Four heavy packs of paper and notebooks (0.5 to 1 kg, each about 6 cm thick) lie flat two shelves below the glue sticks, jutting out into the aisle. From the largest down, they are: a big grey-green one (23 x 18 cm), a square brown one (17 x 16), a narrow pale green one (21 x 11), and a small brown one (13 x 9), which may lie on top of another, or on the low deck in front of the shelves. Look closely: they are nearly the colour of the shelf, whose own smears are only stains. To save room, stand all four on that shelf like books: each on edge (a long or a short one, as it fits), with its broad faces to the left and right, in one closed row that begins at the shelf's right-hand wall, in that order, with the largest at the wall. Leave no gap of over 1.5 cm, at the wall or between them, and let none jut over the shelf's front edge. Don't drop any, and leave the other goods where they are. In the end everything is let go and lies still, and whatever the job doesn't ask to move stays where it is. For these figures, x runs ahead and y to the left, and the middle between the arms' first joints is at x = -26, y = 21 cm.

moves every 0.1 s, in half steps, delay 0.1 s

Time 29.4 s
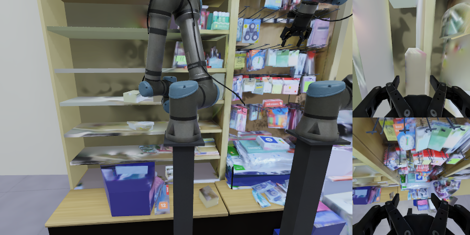C514 R666470529498588548600501503088 L483546561488499599500600501087

L500502508
L502502508
L502500506
L500500506
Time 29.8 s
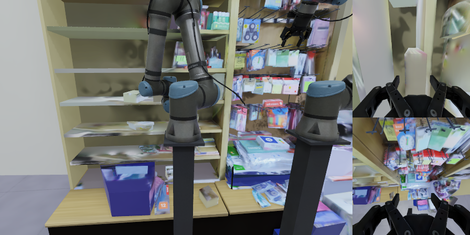C514 R666470529498588548600501503088 L483546562488499599500600501087

L500500504
L500500504500500500460
L502502500500500500460
L500502500500500500460
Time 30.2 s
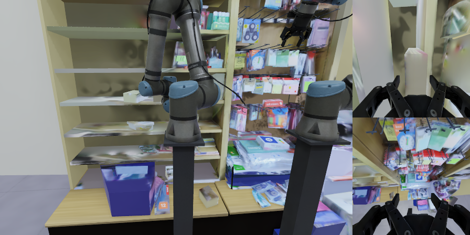C514 R666470529498588548600501503088 L483546563488499599500600501076

L500502500500500500460
L500500500500500500460
L500500500500500500460
L500500500500500500460
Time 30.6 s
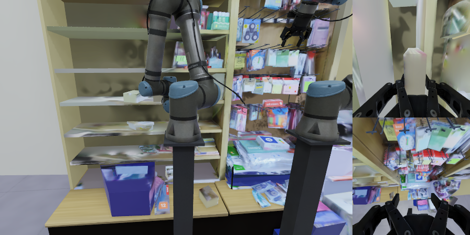C514 R666470529498588548600501503088 L483546563488499599500600501054

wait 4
L500492500
L500484500
L500484500
L498490502
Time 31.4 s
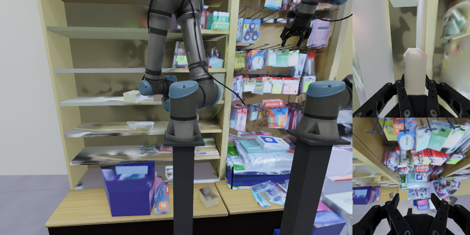C514 R666470529498588548600501503088 L483545563488500599500600500054

hold
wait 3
L512496501
L524496499
L534496500
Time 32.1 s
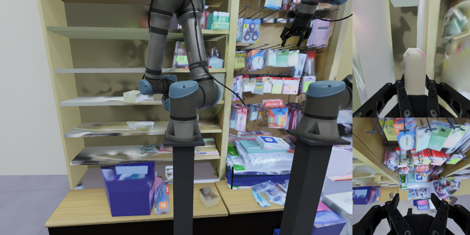C514 R666470529498588548600501503088 L484544563488499599500600501054

L532498500500498502490
L534498500
L534498498502498502490
L534496498
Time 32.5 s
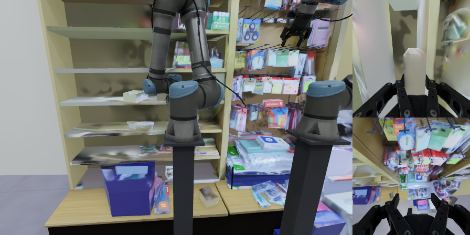C514 R666470529498588548600501503088 L490544563487499599499600501054

L528496499
L528498499500498500490
L530500500
L534500500
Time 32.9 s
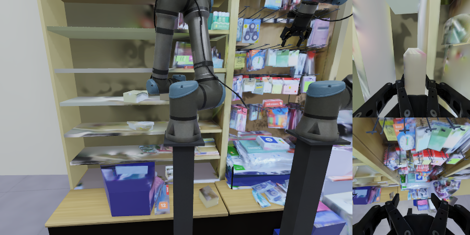C514 R666470529498588548600501503088 L495543563487498599499600501054

L534500502
L534500502500498500490
L534500502
L534502500
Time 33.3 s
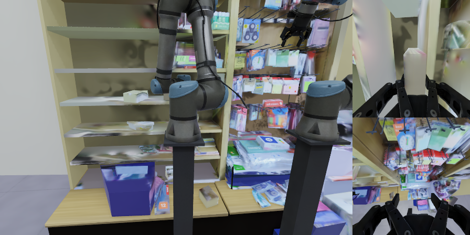C514 R666470529498588548600501503088 L501543563486498599499600502054

L526500501
L528500501500498500490
L528500503
L534502504
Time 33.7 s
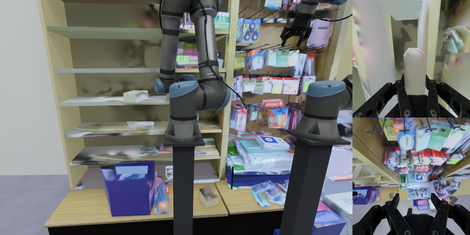C514 R666470529498588548600501503088 L506543563485498599499600502054

L532502504
L534502504
L534500504500498502490
L534502504
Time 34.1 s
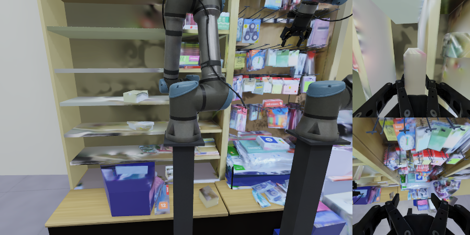C514 R666470529498588548600501503088 L512543564484498599499600502054

L526500501
L526502501
L528502503
L534502506498498500490
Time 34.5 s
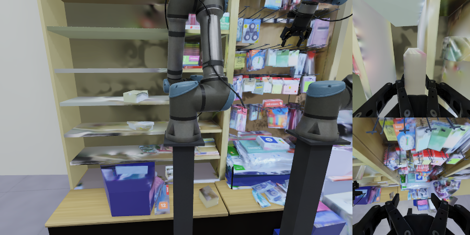C514 R666470529498588548600501503088 L517544564483498599498600502054

L534504504
L534504504
L534504504
L532502504
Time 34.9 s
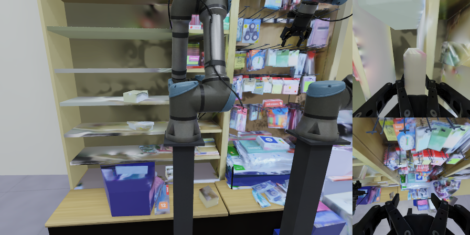C514 R666470529498588548600501503088 L523544565482499598498600501054

L526502501
L526502503498498500490
L528504503
L534504506
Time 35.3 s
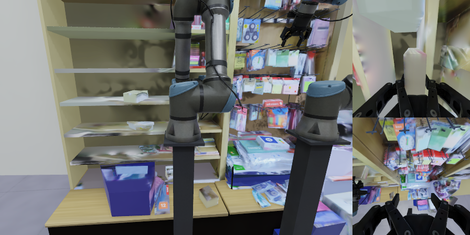C514 R666470529498588548600501503088 L528544566482500598498600500054

L534504504500498500490
L534504506
L534504504
L532504506500498500490
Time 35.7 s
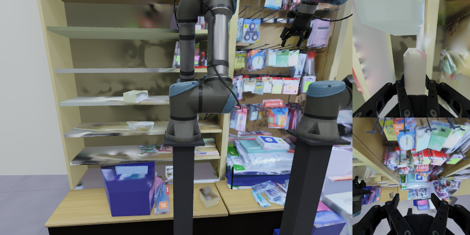C514 R666470529498588548600501503088 L534545567481500598498600500054

L528502503
L518502503
L508502500
L508494502497500514490
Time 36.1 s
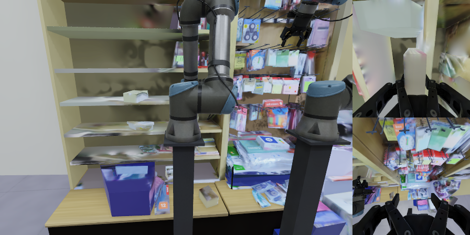C514 R666470529498588548600501503088 L538545567480500598498600500054

L510484501497500526490
L512478501496500536490
L512478501498500536490
L514480501498500538490
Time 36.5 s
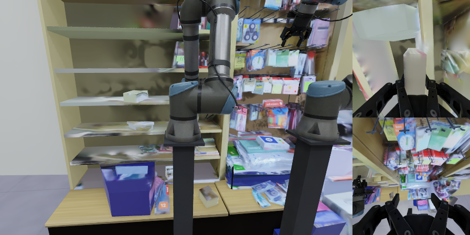C514 R666470529498588548600501503088 L539543568480498598483599498054

L514480501498500538490
L516480501496500536490
L516482501496500536490
L518482501496500536490
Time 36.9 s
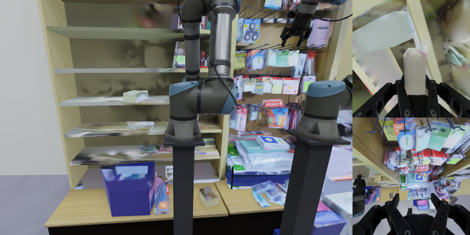C514 R666470529498588548600501503088 L542539568481495598460592497054

L520484501498500538490
L520486501498500538490
L522486501498500536490
L522488501496502536490
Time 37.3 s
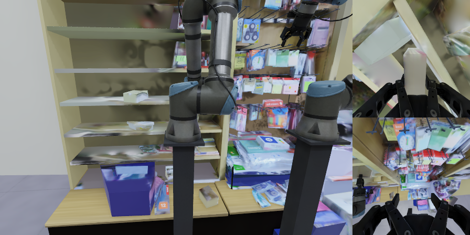C514 R666470529498588548600501503088 L545536568482492598440580496054

L524488501496502536490
L522490499496502538490
L524492499498500538490
L524494501498500536490
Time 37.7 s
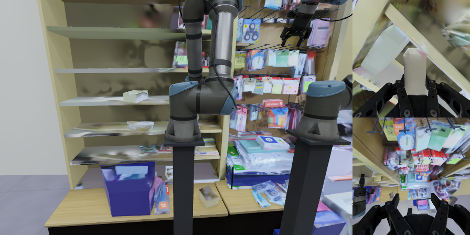C514 R666470529498588548600501503088 L549534568485490598423564495054

L526494503498500536490
L524496505496500536490
L524498507496500538490
L523500511496500536490
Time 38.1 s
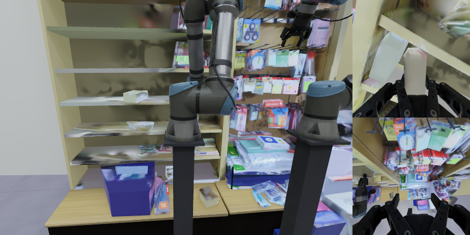C514 R666470529498588548600501503088 L554533569487488599411545494054

L523502511498500534490
L518502509499502524490
L514504507499502520490
L514502507497500520490
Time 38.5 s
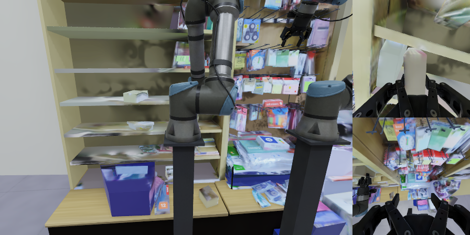C514 R666470529498588548600501503088 L557533571490487599404527494054

L514504509497500522490
L510504504497500516490
L510506504499500514490
L510504504499500514490
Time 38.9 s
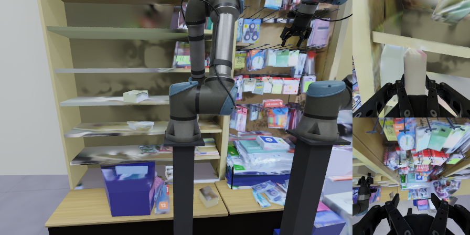C514 R666470529498588548600501503088 L559533572492487599401516494054

L512504505499500514490
L510504504497500512490
L508504504497500512490
L508504502497500510490
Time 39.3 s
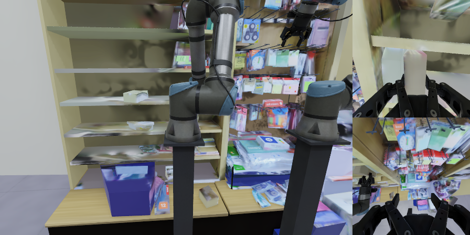C514 R666470529498588548600501503088 L561534573492487599401508493054

L508506500500500508490
L508506500500500508490
L508506500500500508490
L506504502500500506490
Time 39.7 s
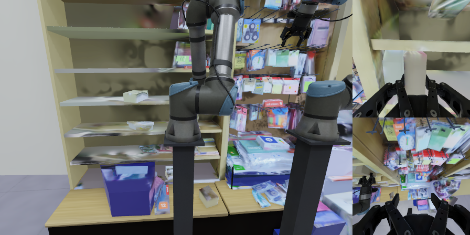C514 R666470529498588548600501503088 L562534573493487599400502493054

L506504502500500504490
L506504500500500506490
L506502500
L506502500
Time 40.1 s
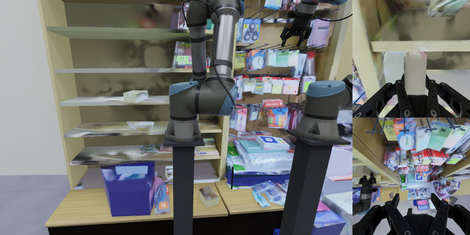C514 R666470529498588548600501503088 L563534574493487599400499493054

L506504500
L506506500
L506506500
L506504500502502500490
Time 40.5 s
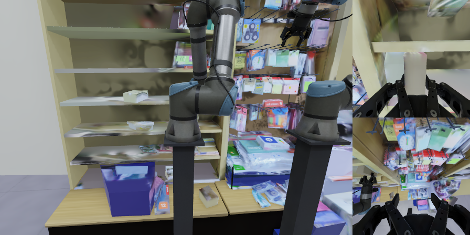C514 R666470529498588548600501503088 L564535574493486599400498493054

L506504500
L506504498
L502504500
hold
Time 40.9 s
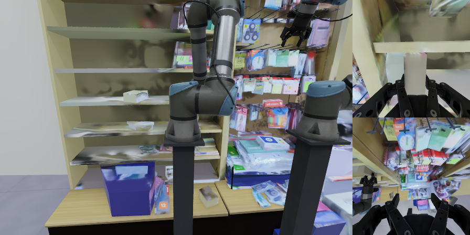C514 R666470529498588548600501503088 L565535574494485599400499494054

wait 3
L500502498500500500533
L500502498500500500533
L500500498500500500533
L500502500500500500524
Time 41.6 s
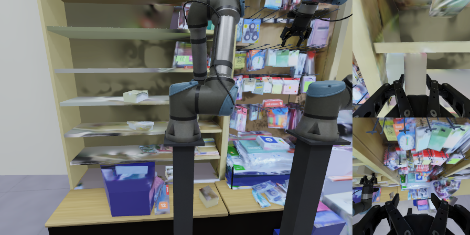C514 R666470529498588548600501503088 L565535574494485599400499494069

L500502500500500500511
hold
hold
hold
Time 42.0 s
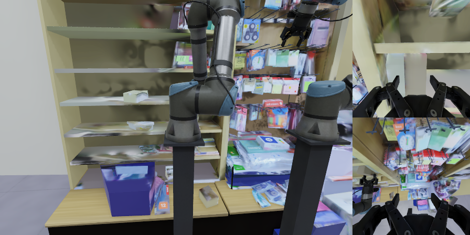C514 R666470529498588548600501503088 L565535574494485599400499494087

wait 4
L501500488
L501500476
L504498466
L504496466
L504498466
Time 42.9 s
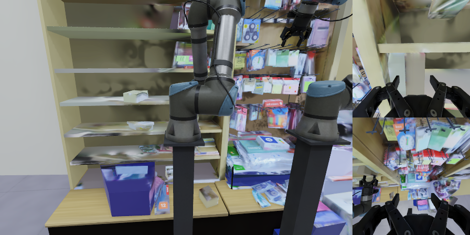C514 R666470529498588548600501503088 L565536570494485599400498494087

L504498470
L503508476500500500460
L505518482500500500460
L503518490500500500460
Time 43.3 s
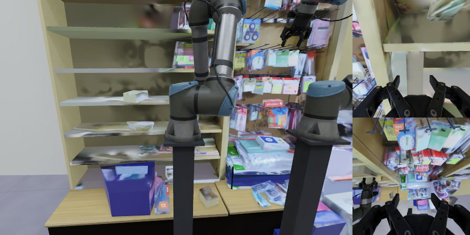C514 R666470529498588548600501503088 L566536565494485599400499494076

L502520496500500500460
L500520500500500500472
L500518504500500500479
L498508506500500500495
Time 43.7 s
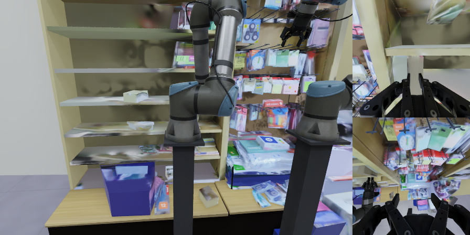C514 R666470529498588548600501503088 L566540564494485599400499494025

L497500518
L497500528
L496500536
L496502534
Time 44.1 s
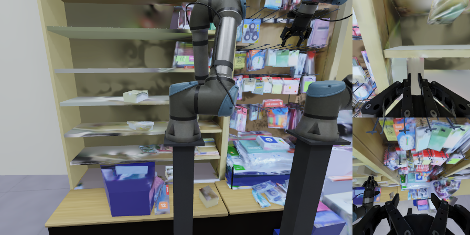C514 R666470529498588548600501503088 L566540567494485599400498494023

L496500534
L496500534
L494500536
L495500528
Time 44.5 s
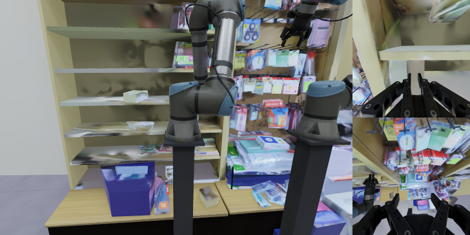C514 R666470529498588548600501503088 L565540573494485599400498494023

L497500528
L497500528
L497500524
L497500510
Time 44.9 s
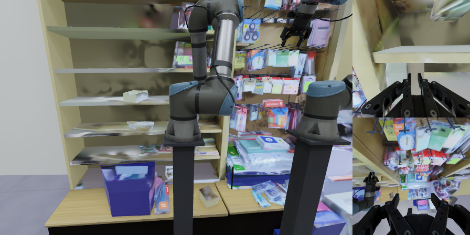C514 R666470529498588548600501503088 L565540578494485599400498494023

L501500490
L501498480
L501498472
L501496474
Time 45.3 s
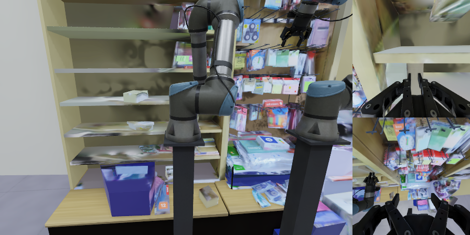C514 R666470529498588548600501503088 L565541576494486599400499494023

L499494476500500500540
L499492480500500500540
L497490484500500500540
L499492484500500500540
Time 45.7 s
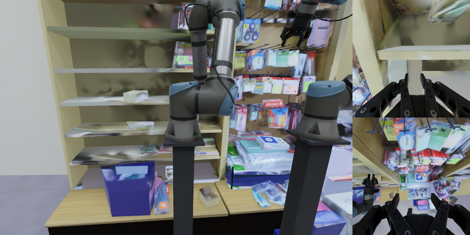C514 R666470529498588548600501503088 L565540572494486599400498494045

L497492486500500500536
L499494486500500500522
L499494488500498500509
L498494492
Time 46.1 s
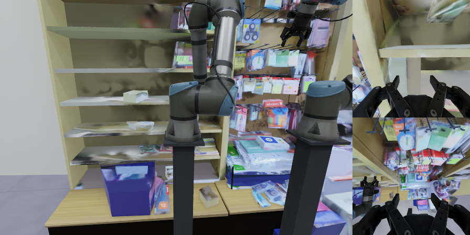C514 R666470529498588548600501503088 L564539569494486599400498494087

L494486492
L491480488
L487472483
L491482490
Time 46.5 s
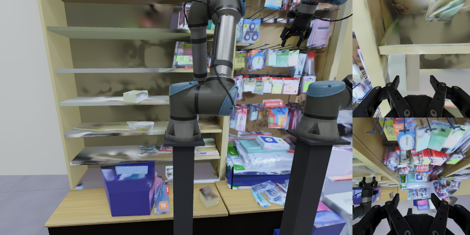C514 R666470529498588548600501503088 L563537567494486599400498493087

L494490496
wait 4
L494500502
L478500505500500494500
L456502508501498486500
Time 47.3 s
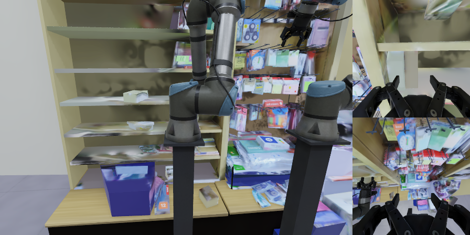C514 R666470529498588548600501503088 L562535566494486599400499493087

L429500510501494478500
L407502511501492472500
L387502510504490468500
L374506506504490462500
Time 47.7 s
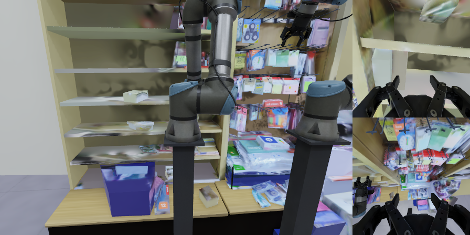C514 R666470529498588548600501503088 L548536568488487598401513490087

L362506499506488456500
L352506491508488452500
L345506482511486450500
L343506470511486448500
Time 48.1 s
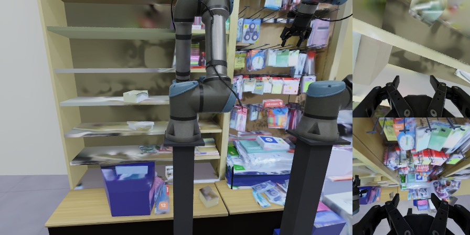C514 R666470529498588548600501503088 L523537568477488597410540484087

L344506460513484445500
L348506450517484445500
L355508443519484445500
L365508437521484447500
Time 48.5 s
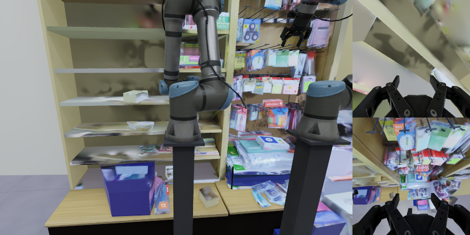C514 R666470529498588548600501503088 L495538560464490593430569481087

L377506432521484447500
L389506430522484451500
L401504429524484453500
L413506432524484457500
